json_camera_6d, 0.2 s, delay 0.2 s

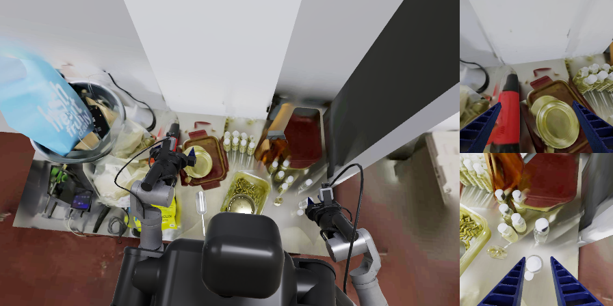R 319 171 1130, -13 -40 91, 98 -17 7, 37. L -194 -27 1145, 18 -58 80, 98 21 -6, 103. Camera 1293, 1 -31 -95
{"right": {"position": [0.319, 0.171, 1.130], "rotation": [-0.123, -0.902, -0.415, 0.984, -0.165, 0.067], "gripper": 0.037}, "left": {"position": [-0.194, -0.027, 1.145], "rotation": [0.132, -0.789, -0.600, 0.975, 0.211, -0.064], "gripper": 0.103}}

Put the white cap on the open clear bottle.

{"right": {"position": [0.321, 0.239, 1.153], "rotation": [-0.207, -0.962, -0.178, 0.971, -0.224, 0.084], "gripper": 0.037}, "left": {"position": [-0.194, -0.027, 1.145], "rotation": [0.132, -0.789, -0.600, 0.975, 0.211, -0.064], "gripper": 0.103}}
